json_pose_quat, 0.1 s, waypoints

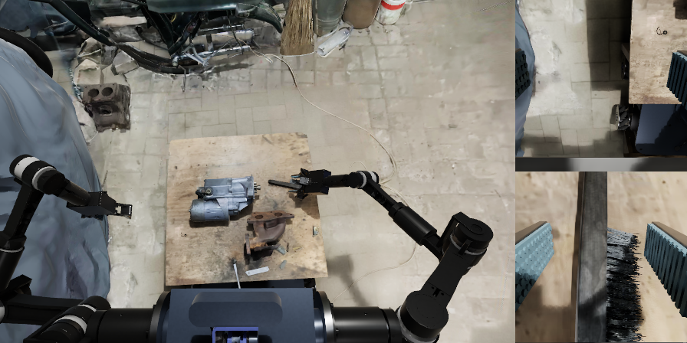R 531 -184 35, 25 54 -81, 97 -20 16, 61. L 322 440 321, 1 0 -100, 4 -100 0, 84. Camera 68 -48 1346, 37 1 -93, -1 -100 -2
{"right": {"position": [0.531, -0.184, 0.035], "rotation": [0.131, -0.721, -0.618, -0.283], "gripper": 0.061}, "left": {"position": [0.322, 0.440, 0.321], "rotation": [0.000, 1.000, 0.020, 0.004], "gripper": 0.084}}

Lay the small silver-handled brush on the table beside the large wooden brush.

{"right": {"position": [0.527, -0.180, 0.055], "rotation": [0.128, -0.720, -0.620, -0.283], "gripper": 0.063}}
